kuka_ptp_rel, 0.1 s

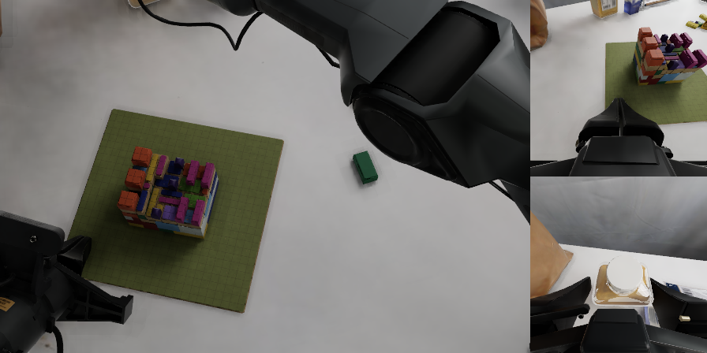R joints 49 145 -122 -37 33 48, 582 -2 104, 75 10 -65, 14 -99 0, 91. L joints -32 103 -15 1 -43 2, 272 132 13, 62 -39 -68, -54 -84 0, 0. Camera 8 -3 688, 39 -9 -92, -27 -96 -2

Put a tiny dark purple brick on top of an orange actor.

R: PTP_REL {A1 0.32, A2 -0.42, A3 0.47, A4 -0.42, A5 0.07, A6 0.57}
R: GRIP(92.8)
L: PTP_REL {A1 -0.07, A2 0.01, A3 -0.02, A4 -0.07, A5 0.02, A6 0.01}
